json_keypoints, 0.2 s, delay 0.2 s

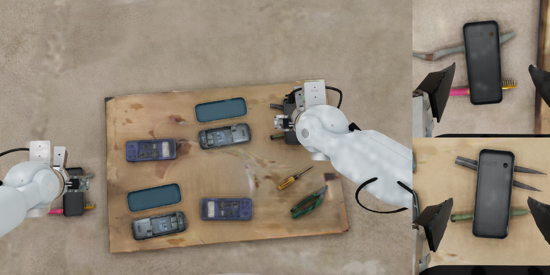R 533 -257 103, 35 -1 -94, 0 -100 1, 75. L 423 309 84, 17 -1 -99, -9 -100 -1, 75. Camera 178 -3 1391, 24 -2 -97, -9 -100 0
{"right": {"points": [491.2, -255.9, 214.9, 533.6, -209.6, 102.1, 533.4, -304.7, 103.1]}, "left": {"points": [402.5, 310.7, 202.2, 418.6, 261.9, 83.7, 427.5, 356.8, 84.2]}}

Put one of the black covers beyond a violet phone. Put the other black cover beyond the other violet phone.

{"right": {"points": [493.6, -263.0, 217.5, 540.9, -218.5, 105.7, 533.8, -314.5, 106.0]}, "left": {"points": [405.4, 320.2, 200.8, 425.1, 272.3, 82.4, 426.7, 368.2, 82.7]}}
